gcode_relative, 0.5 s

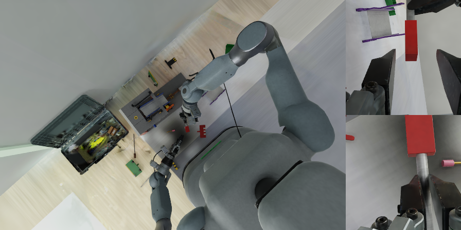R 254 -6 162, -31 34 -89, 45 87 18, 9. L 207 71 162, 30 -95 -9, -15 -14 98, 32. Camera 294 68 1283, 4 -4 -100, -68 -74 0

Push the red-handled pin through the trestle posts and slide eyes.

T1 G91 G1 X1.5 Y-1.4 Z1.7 A-0.1 B-0.3 C2.9 S0.0
T2 G91 G1 X0.7 Y-8.0 Z-2.1 A0.1 B0.0 C-0.7 S30.6
